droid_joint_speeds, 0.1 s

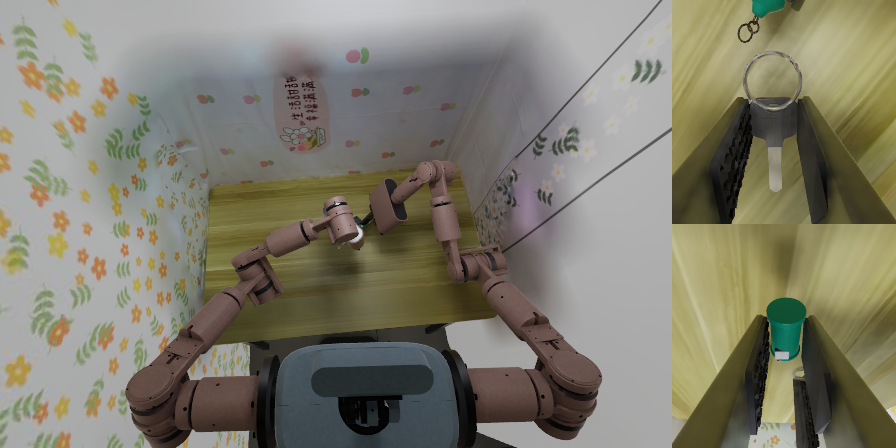R joints -40 99 86 -58 27 107 97, 510 -60 83, -9 46 -88, -98 -18 0, 17. L joints -142 -111 156 -69 -37 98 -23, 468 1 80, 10 -12 -99, -77 -64 0, 23. Camera 42 35 1172, 40 1 -92, -3 -100 -2

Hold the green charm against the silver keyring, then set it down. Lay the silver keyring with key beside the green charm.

[-0.04, 0.03, -0.03, -0.08, 0.00, 0.02, 0.06, 1.00, 0.00, 0.00, 0.00, 0.00, 0.00, 0.00, 0.00, 1.00]
